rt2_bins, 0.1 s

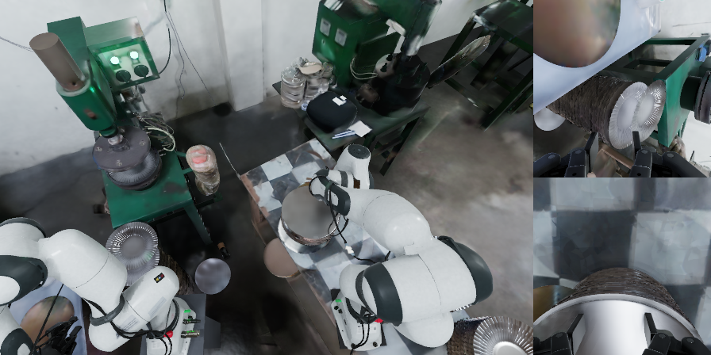R 368 -291 149, -1 7 -100, -90 -43 -2, 65. L -11 658 89, 78 -9 -62, 62 5 78, 40. Camera -123 -8 1211, 51 -3 -86, -6 -100 0

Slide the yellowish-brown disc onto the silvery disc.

0 128 128 128 128 128 128 71 134 123 128 126 127 124 140
